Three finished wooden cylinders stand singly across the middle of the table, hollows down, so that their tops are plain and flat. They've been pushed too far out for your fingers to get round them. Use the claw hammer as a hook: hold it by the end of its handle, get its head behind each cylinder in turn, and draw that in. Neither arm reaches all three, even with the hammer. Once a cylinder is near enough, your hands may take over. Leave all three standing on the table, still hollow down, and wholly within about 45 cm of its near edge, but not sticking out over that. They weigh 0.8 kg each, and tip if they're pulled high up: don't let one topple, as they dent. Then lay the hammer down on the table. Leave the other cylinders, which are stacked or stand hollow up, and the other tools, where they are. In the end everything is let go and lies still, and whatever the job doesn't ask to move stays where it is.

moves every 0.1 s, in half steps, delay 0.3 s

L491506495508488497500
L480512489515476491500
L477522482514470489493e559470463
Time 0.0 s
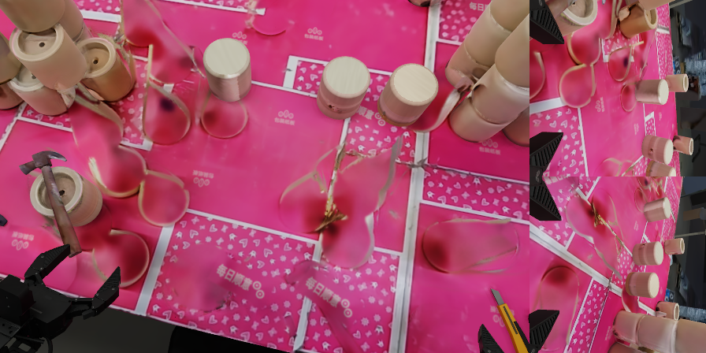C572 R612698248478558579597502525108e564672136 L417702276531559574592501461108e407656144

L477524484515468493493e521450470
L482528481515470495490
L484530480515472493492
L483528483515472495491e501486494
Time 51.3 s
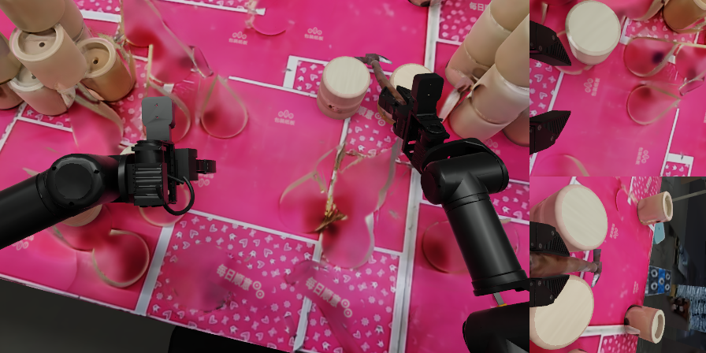C572 R579716375494559581600499508025e590657239 L460697318498595530600500504062e383638256

R491530497
R490524492504498501490
R487526484508498501490
R491524483
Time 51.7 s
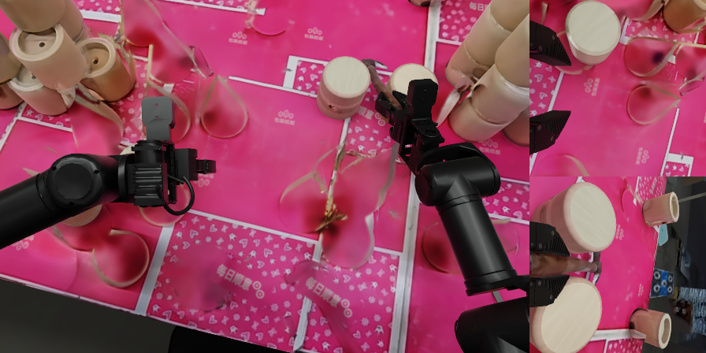C572 R579721375493559580600500509025e588658239 L460697318498595530600500504062e383638256

R493524483506498501490
R493520483510498500490
R491522481
R491524481504500501490
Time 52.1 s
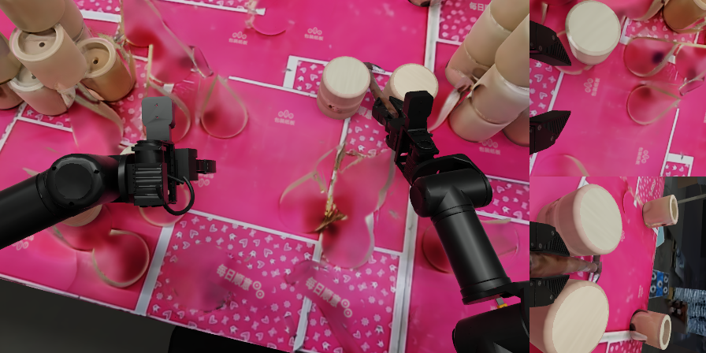C572 R578725373492554584599500510025e588662236 L460697318498595530600500504062e383638256

R491520483508500501490
R491520485
R487514484502498500490
R477502484
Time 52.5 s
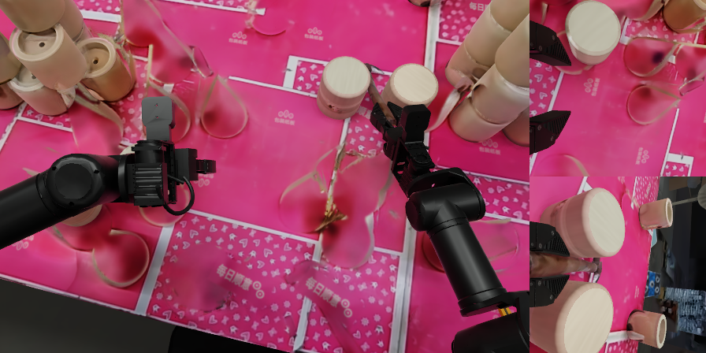C572 R577728370491550586599500510025e589665233 L460697318498595530600500504062e383638256

R472502480500496500490
R466504479498492502490
R461506476498488502490
R461508474498486502490
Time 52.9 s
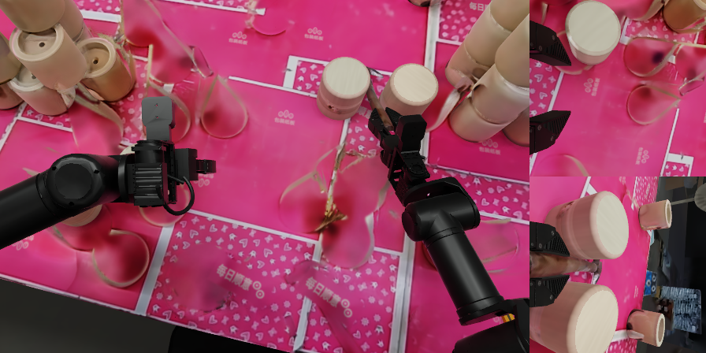C572 R576729367492549587600498510025e590667230 L460697318498595530600500504062e383638256

R459510475498486502490
R461512472498484502490
R460512468498478502490
R462512466498476500490
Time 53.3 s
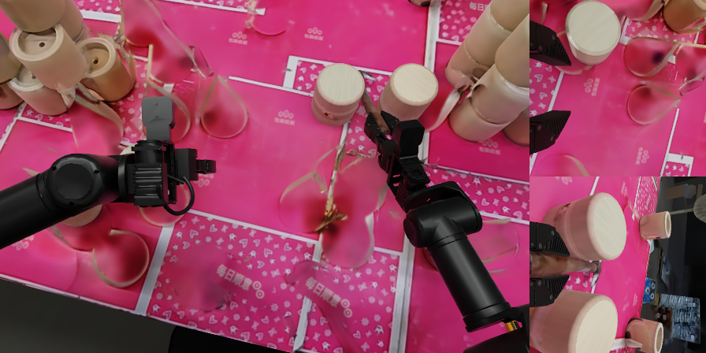C572 R572728364487548587599499515025e593667227 L460697318498595530600500504062e383638256

R466510467498478500490
R470512467496478501490
R472512464496476501490
R471514462498474500490
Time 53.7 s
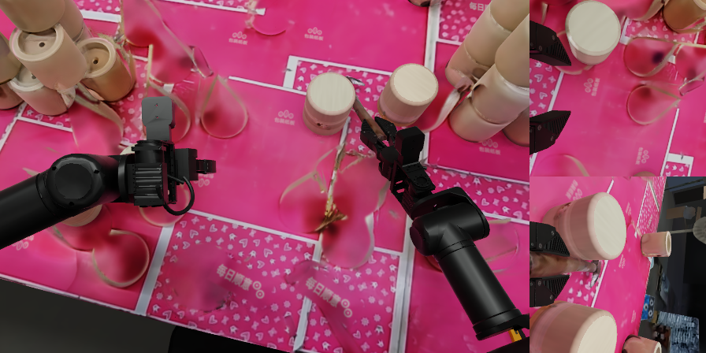C572 R568728360477548585596499527025e596666224 L460697318498595530600500504062e383638256

R474512468498480500490
R478514467496484501490
R479512463496486501490
R477514461498486500490
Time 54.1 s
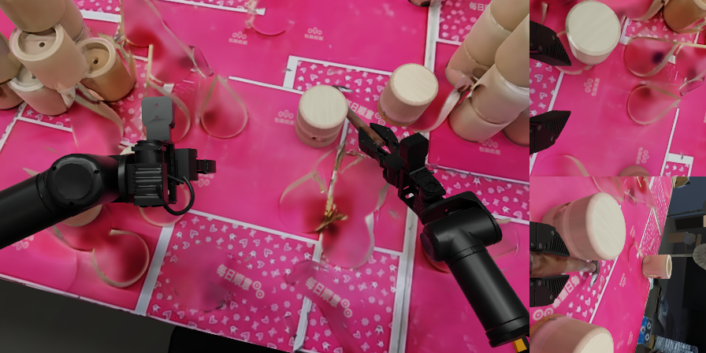C572 R564728354464548580591499541025e600664222 L460697318498595530600500504062e383638256

R475514460498486500490
R475514460496486503490
R478514467496488503490
R478514469496492501490
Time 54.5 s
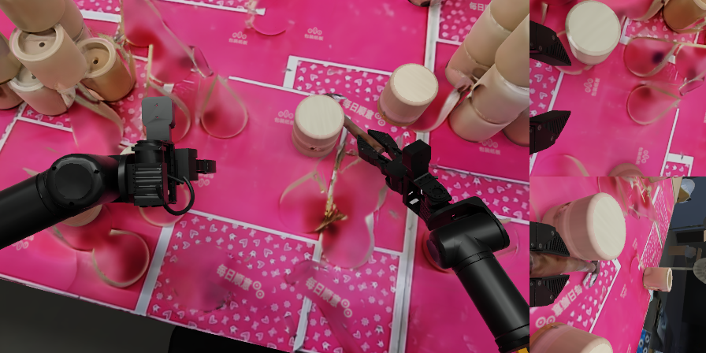C572 R563728349458548577588498548025e603663219 L460697318498595530600500504062e383638256

R477514463
R477514459
R476516457
R476516457496496503490
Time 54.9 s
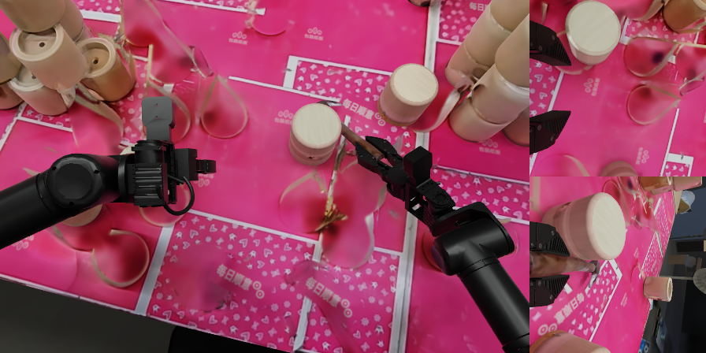C572 R561728345455548575585498553025e605662216 L460697318498595530600500504062e383638256

R478516465496496503490
R478516465
R479514461
R476514457
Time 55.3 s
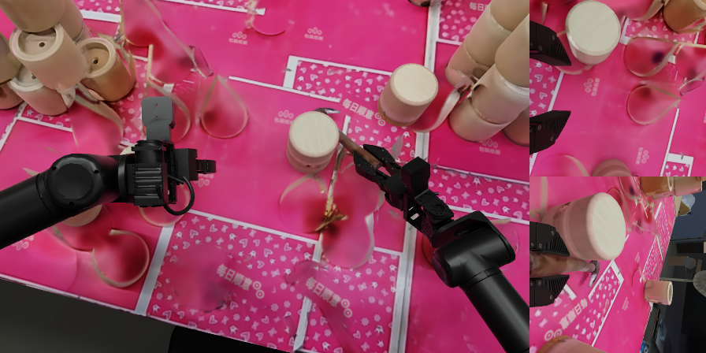C572 R560728340454548575585498553025e608662212 L460697318498595530600500504062e383638256

R476514457
R474514458
R478514465
R477514463496496503490
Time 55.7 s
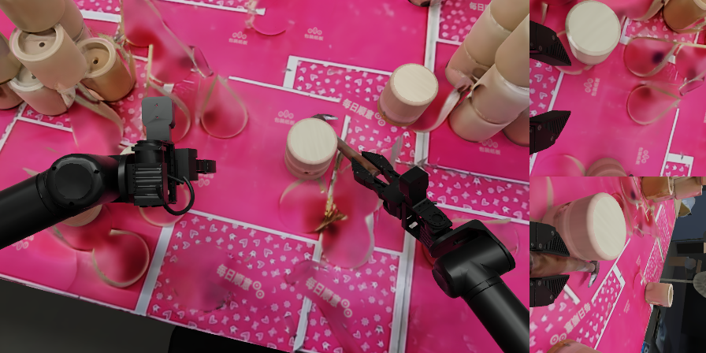C572 R558728334454548575585498553025e610661209 L460697318498595530600500504062e383638256

R477514461
R476514457
R476514455
R476514455
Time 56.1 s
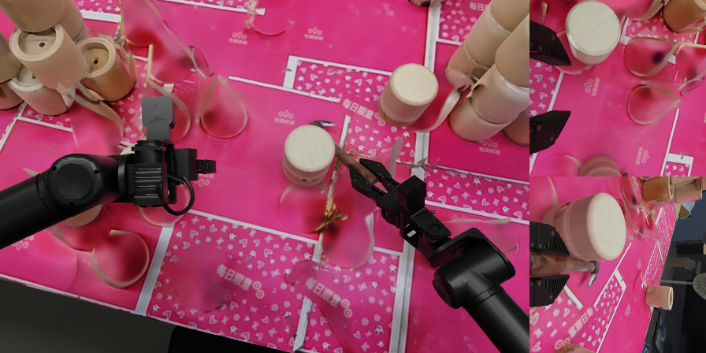C572 R557728330454548575585498553025e611660206 L460697318498595530600500504062e383638256

R477514463
R478514465
R477514461
R476514455
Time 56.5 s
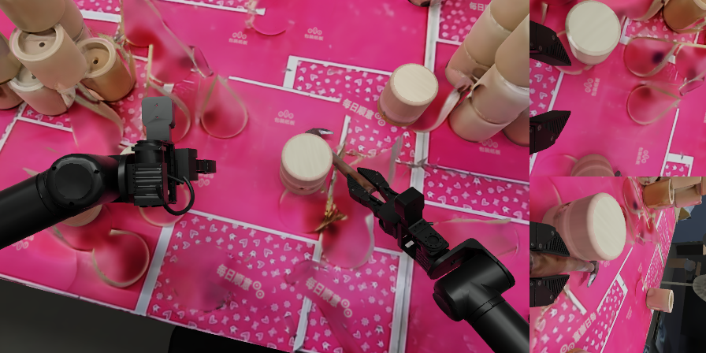C572 R555728324454548575585498553025e613658203 L460697318498595530600500504062e383638256

R476514455
R476514455
R477514461
R477514463
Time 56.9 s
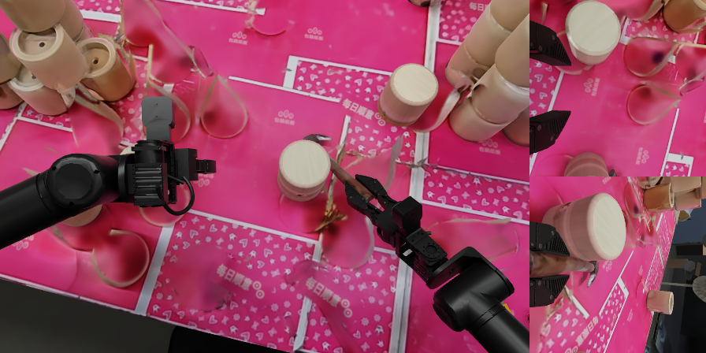C572 R553728320454548575585498553025e615657200 L460697318498595530600500504062e383638256

R479514463
R479514459
R479514461
R480514465
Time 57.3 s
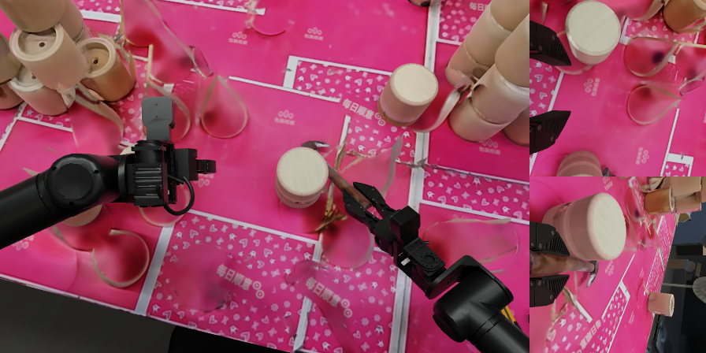C572 R552728315454548575585498553025e616656198 L460697318498595530600500504062e383638256

R480514467
R480512467
R481512471
R481514473
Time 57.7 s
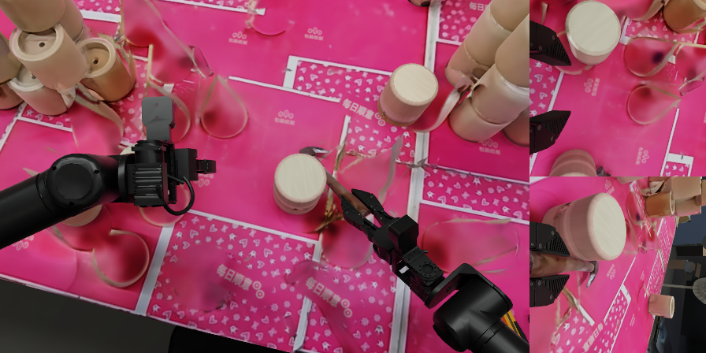C572 R551728311454548575585498553025e617655196 L460697318498595530600500504062e383638256

R483514472
R483512471
R481512473
R481512475
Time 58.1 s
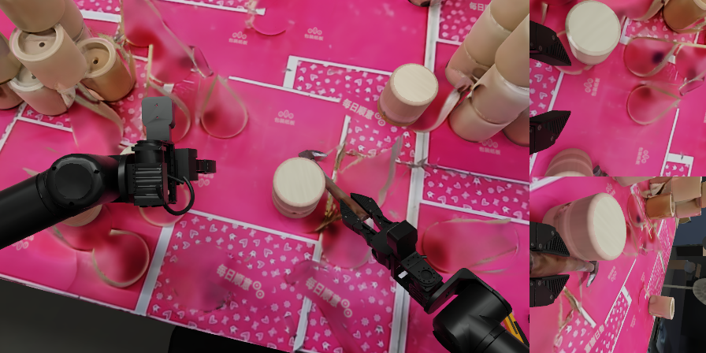C572 R550728309454548575585498553025e617654195 L460697318498595530600500504062e383638256

R483512474
R483512472
R483512474
R483512474
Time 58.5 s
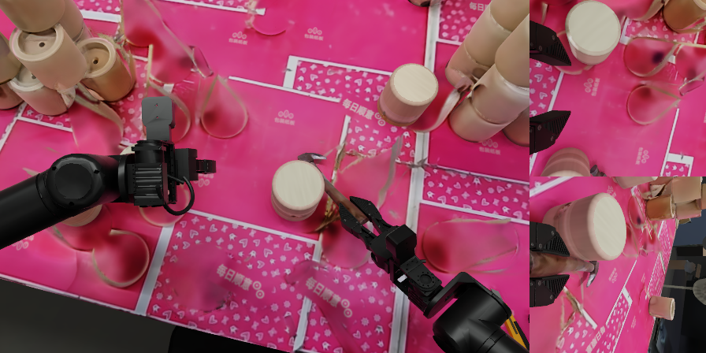C572 R549728307454548575585498553025e618653194 L460697318498595530600500504062e383638256

R483512474
R483512474
R483512474
R483512474
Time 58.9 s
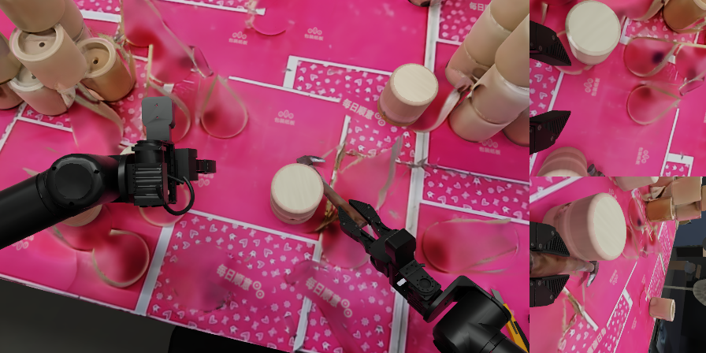C572 R549728305454548575585498553025e618653193 L460697318498595530600500504062e383638256

R484512478
R484514480
R485514482
R485512482
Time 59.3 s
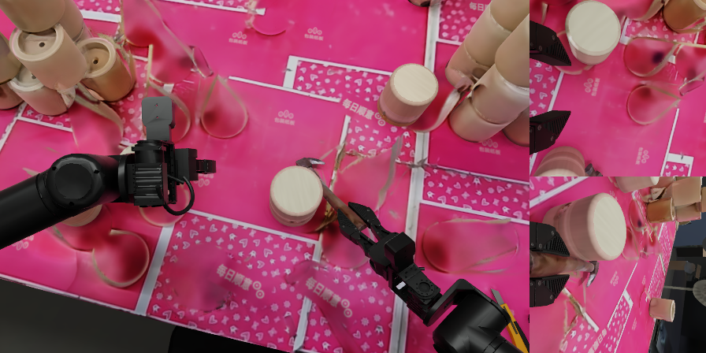C572 R548728303454548575585498553025e618652193 L460697318498595530600500504062e383638256

R485512482
R485512482
R487512484
R487512484
R487512484
R487512486
R487512486
R482490501487498498490
R479468518479498494490
R485462529489500496490
R496470535500506500490
R508488533500510502490
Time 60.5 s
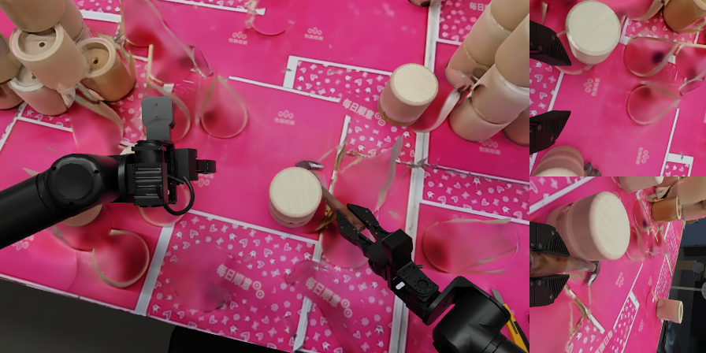C572 R547729303455554571585500553025e619651194 L460697318498595530600500504062e383638256

R512490534500510500490
R514490536500512498490
R514490534502510500490
R512490532502508502490
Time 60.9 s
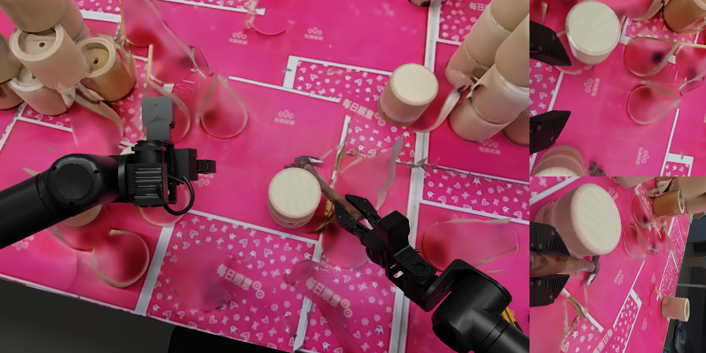C572 R547725308458557570587502550025e618651197 L460697318498595530600500504062e383638256

R516494534502510500490
R516494536502512500490
R516494536500512500490
R514494534500510500490
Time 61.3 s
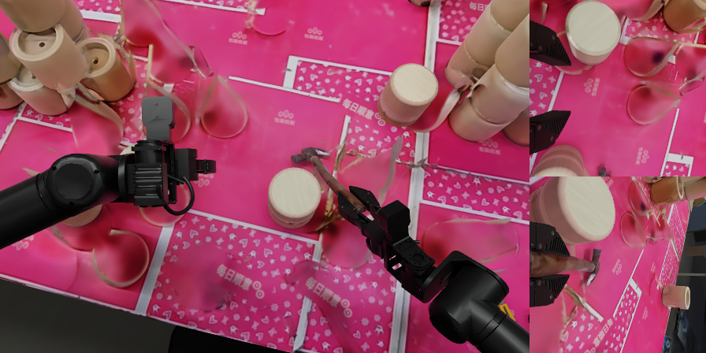C572 R549725313463558573590501545025e617653199 L460697318498595530600500504062e383638256

R514492536502510500490
R513492528502508500490
R513492528502506502490
R514494532502508502490
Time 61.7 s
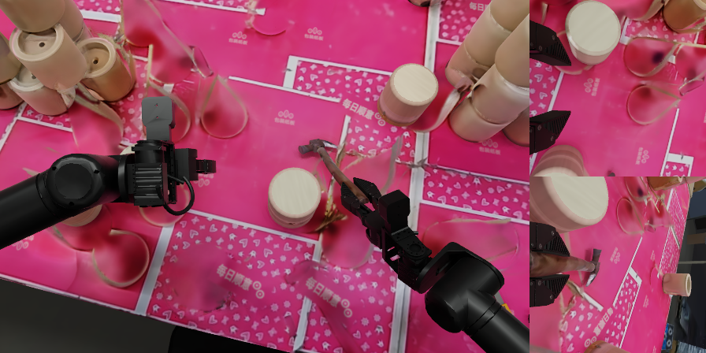C572 R552725319468558575592501538025e615655202 L460697318498595530600500504062e383638256

R514494536502510500490
R512492536502508500490
R512492536502508500490
R514492536502510500490
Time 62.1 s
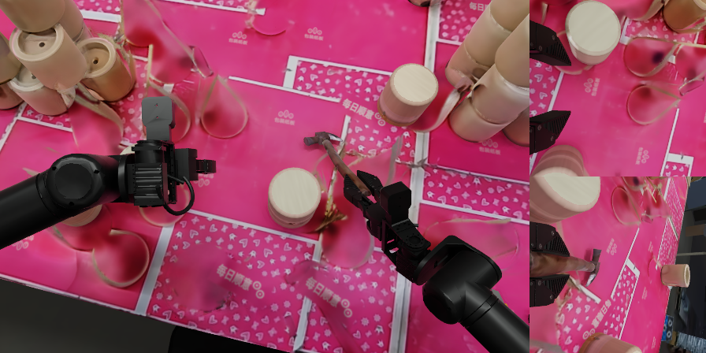C572 R554725323472558576594501534025e614657204 L460697318498595530600500504062e383638256

R511492529502508500490
R511492529502506502490
R512494532500506502490
R512494536500508500490
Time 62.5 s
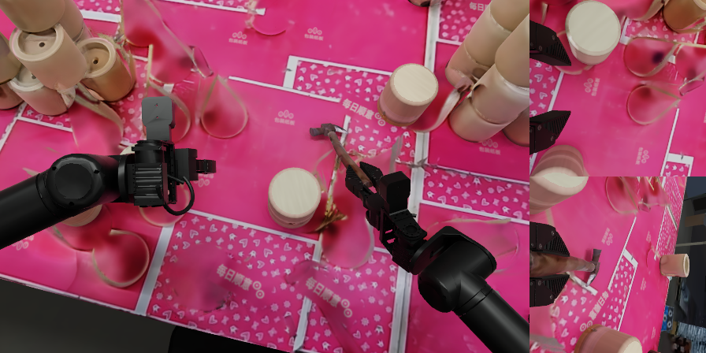C572 R556725329477558578596501528025e611660207 L460697318498595530600500504062e383638256

R510490537502508500490
R512490534502506500490
R511492531502506500490
R511492531502506500490
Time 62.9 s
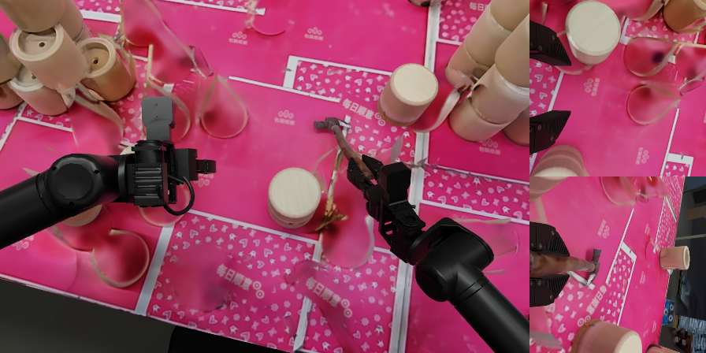C572 R558725334479558579597501525025e609661210 L460697318498595530600500504062e383638256

R506492521
R507492519502504500490
R508494521
R510492523502504500490
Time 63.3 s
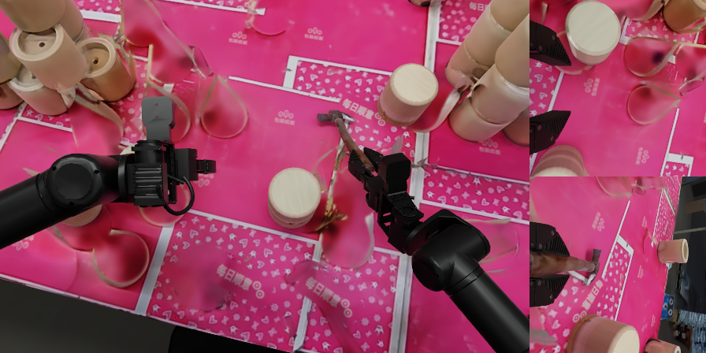C572 R559725338482558579598501522025e607662213 L460697318498595530600500504062e383638256

R508492523502504500490
R508492521502504500490
R507492519
R507492519502504500490
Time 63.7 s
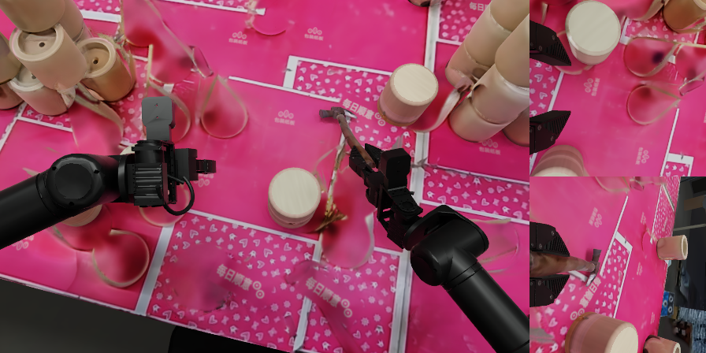C572 R560725341483558580598501520025e606663214 L460697318498595530600500504062e383638256

R507492519
R507492517502504500490
R507492515
R505492515
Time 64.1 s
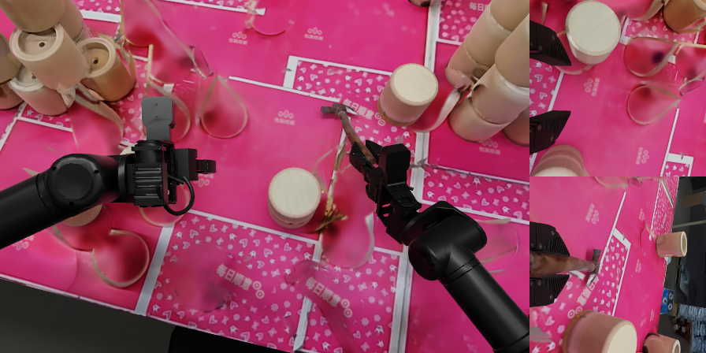C572 R560726343485558580598501518025e604663216 L460697318498595530600500504062e383638256

R507492517500504500490
R507492517
R505490515
R505492515
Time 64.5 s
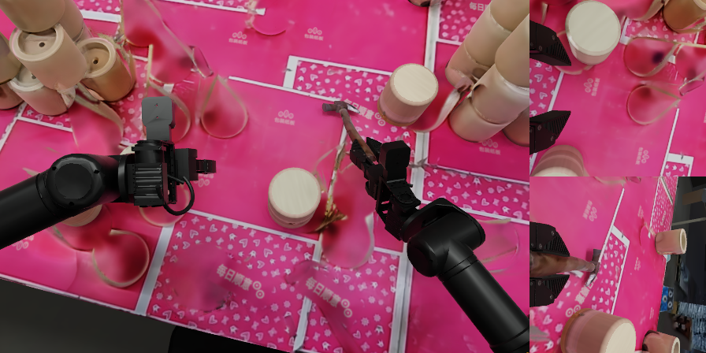C572 R561726345486558580599501517025e603664217 L460697318498595530600500504062e383638256

R505492515502504502490
R505492515
R504492513
R504492510
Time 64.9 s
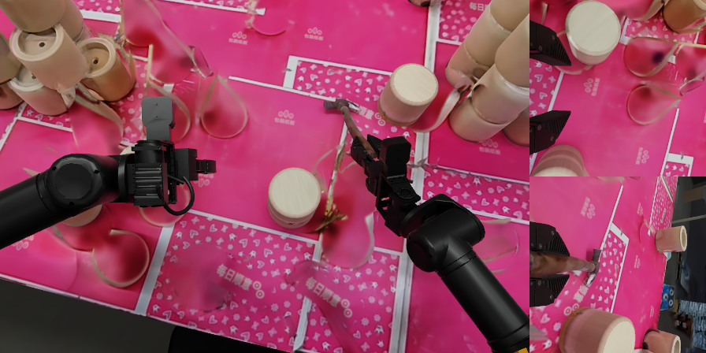C572 R562725347487558580599501516025e603664219 L460697318498595530600500504062e383638256

R503490508
R503490508
R503490508
R503490508
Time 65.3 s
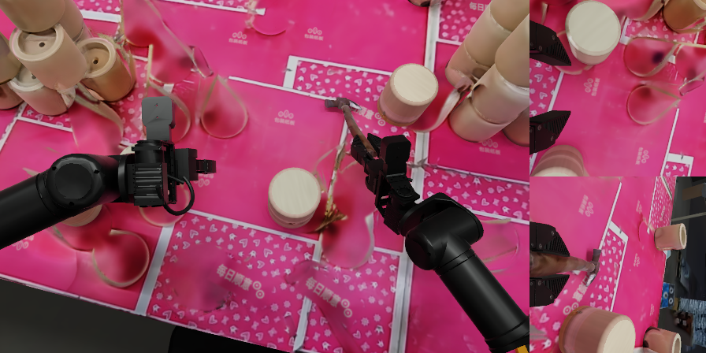C572 R562726348488558580599501515025e602664219 L460697318498595530600500504062e383638256

R501494506
R501498504
hold
hold
hold
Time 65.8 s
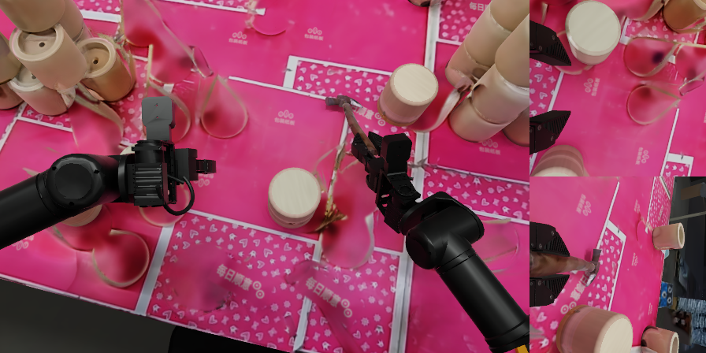C572 R562725348488558581599501514025e602664220 L460697318498595530600500504062e383638256

R504498511500502498490
R508496523500506498490
R511494527500508500490
R511494527500508500490
R511496527500508498490
R509496527500506498490
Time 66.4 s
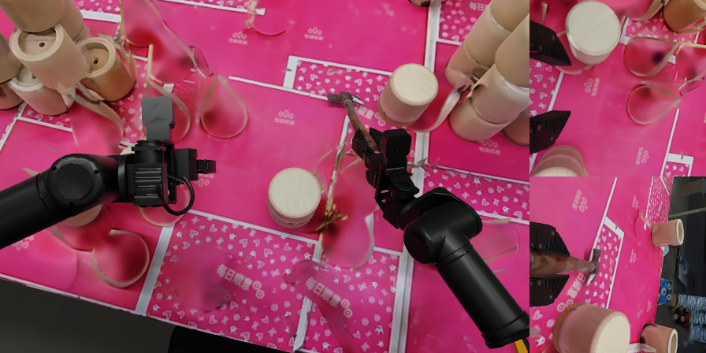C572 R563724351490558581599500512025e600664222 L460697318498595530600500504062e383638256

R509496527500506500490
R513498526500508500490
R513498526500508500490
R513496526500508498490
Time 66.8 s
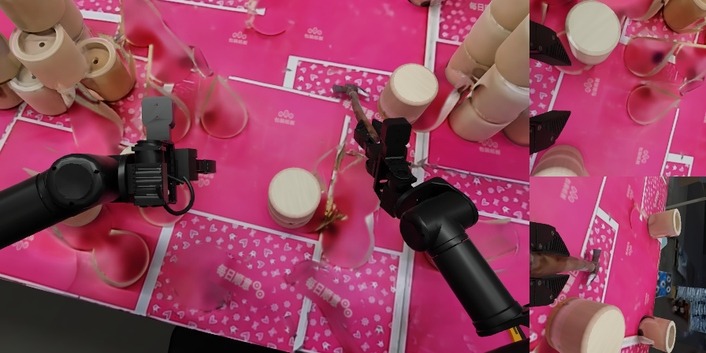C572 R565723357494557582600500507025e597665226 L460697318498595530600500504062e383638256

R513496526500510498490
R511496527500510500490
R511498527500508500490
R509498517
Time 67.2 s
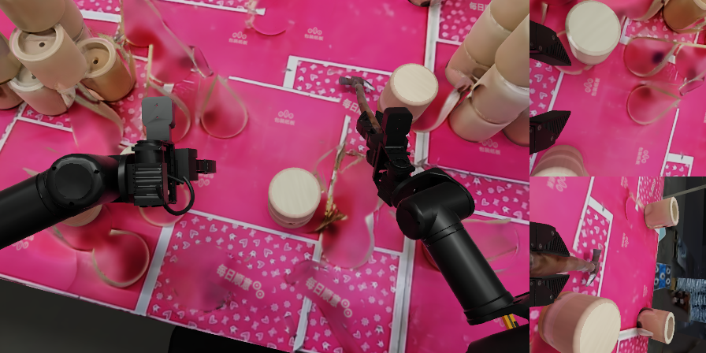C572 R567722362499557582600500501025e593664230 L460697318498595530600500504062e383638256

R511496516502508500490
R514500520500510500490
R514500524500512500490
R517498526500512500490
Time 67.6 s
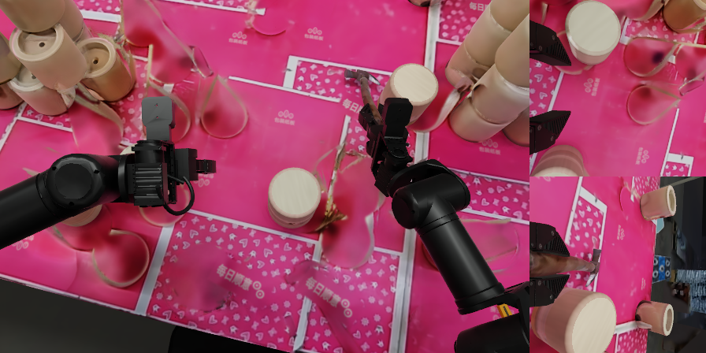C572 R569722367504557582600500496025e589664234 L460697318498595530600500504062e383638256

R514498524500512500490
R516498522500512498490
R518498523500514498490
R520500523500516500490
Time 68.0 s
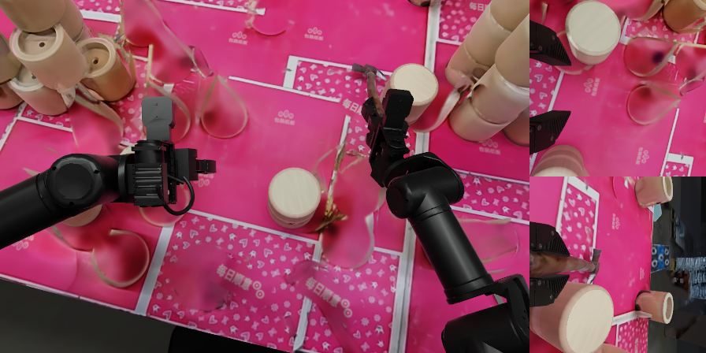C572 R572722371510557581599500488025e584664238 L460697318498595530600500504062e383638256

R516498522500514500490
R507508505504506497490
R502518489510502496490
R499524482
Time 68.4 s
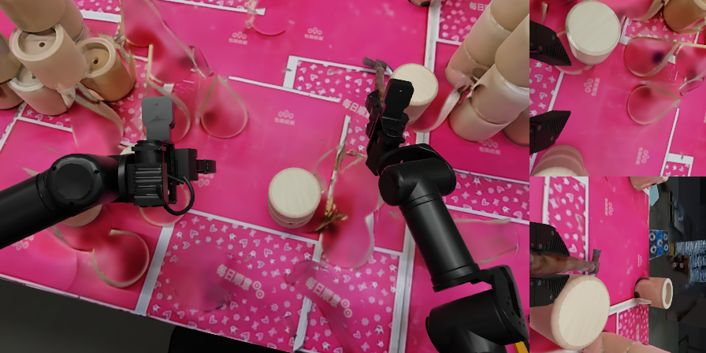C572 R576722376518557580597500478025e579663242 L460697318498595530600500504062e383638256

R498532478504498497490
R501528480508498497490
R501526482
R500530478504500497490
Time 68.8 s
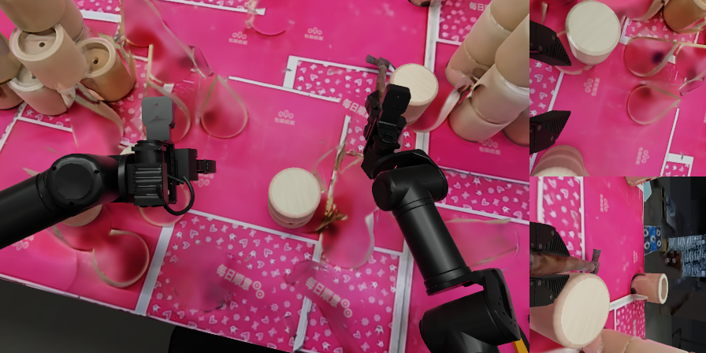C572 R576723376521552583597501475025e577665241 L460697318498595530600500504062e383638256

R503526479508500497490
R503524481
R510520476
R515510471497502496490
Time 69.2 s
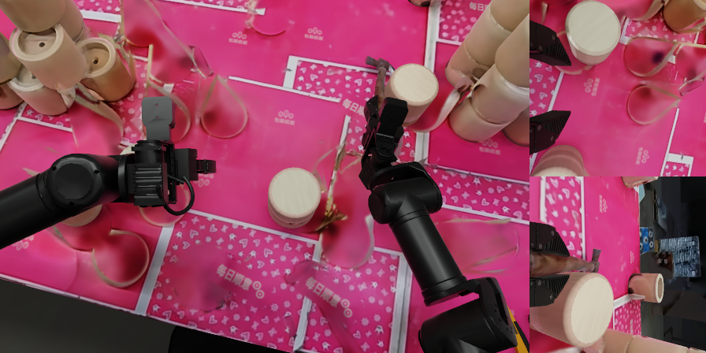C572 R576726373521547586597501476025e578668237 L460697318498595530600500504062e383638256

R519510470
R523512470498506498490
R526512465498508498490
R528512463498508498490
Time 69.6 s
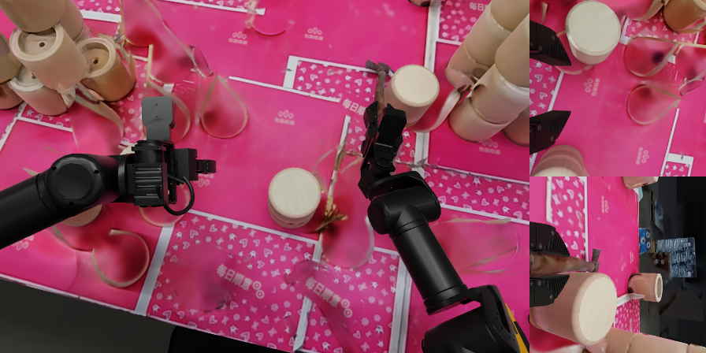C572 R576727370521546587597501476025e580670234 L460697318498595530600500504062e383638256

R527514467498506498490
R522514466496510499490
R520514462496514499490
R520516460498512498490
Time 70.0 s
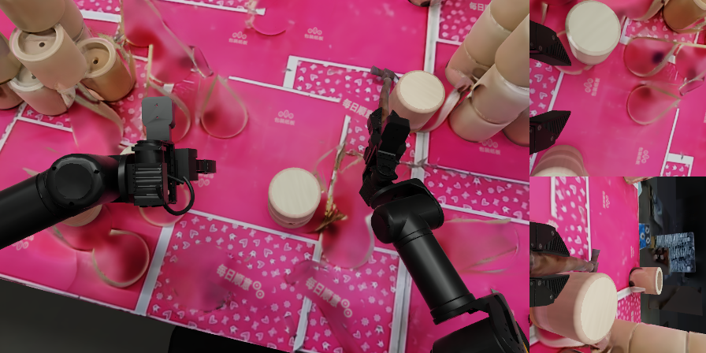C572 R579727365524545586596501473025e583672229 L460697318498595530600500504062e383638256

R516516461498512498490
R516516461496512499490
R512514461496512499490
R511514459496514499490
